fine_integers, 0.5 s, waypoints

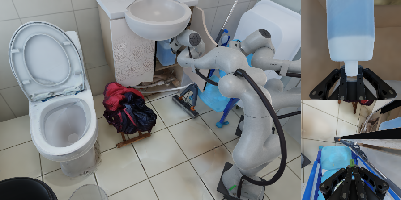R 335 -291 491, 49 -9 -87, 81 -31 49, 0. L 731 -305 603, 71 -59 -38, 63 77 -2, 28. Camera 221 913 1295, 32 -62 -72, -87 -49 4
33537,-29145,49090,22278,15744,5088,0,73074,-30493,60340,6533,18785,-4706,2782

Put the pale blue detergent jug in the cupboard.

33536,-29138,49093,22301,15723,5101,0,73510,-33080,59568,6708,18657,-4493,0
